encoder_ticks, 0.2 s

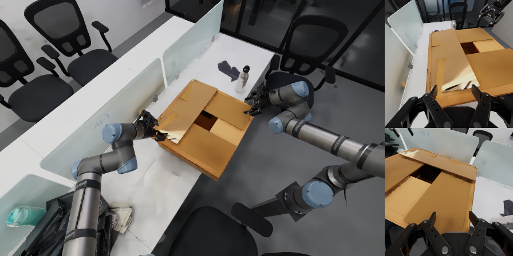R joints -87 -90 -120 -23 114 -42, 567 -470 261, 52 43 -74, 75 -65 14, 87. L joints -103 -114 -81 -51 57 51, 649 31 295, 19 -61 -76, -95 -31 1, 87. Camera 172 115 1107, 43 -25 -87, -50 -87 0
1058,1019,680,1783,3348,1573,87,872,746,1128,1463,2694,2629,87

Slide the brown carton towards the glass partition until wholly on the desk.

1058,1019,680,1783,3348,1573,88,880,770,1120,1454,2698,2619,88
